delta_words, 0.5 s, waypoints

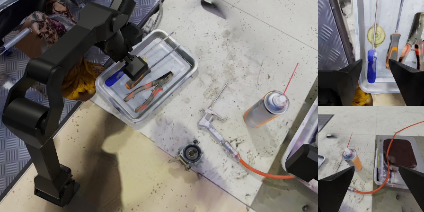R 347 479 44, 37 65 66, 87 2 -49, 86. L -106 677 360, 9 99 9, 70 0 -72, 51. Camera 749, 0 95 30, 100 0 0

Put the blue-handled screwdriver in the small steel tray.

R left 1 up 1 away 1 tipaway 0 L up 14 tipaway 0 close 1
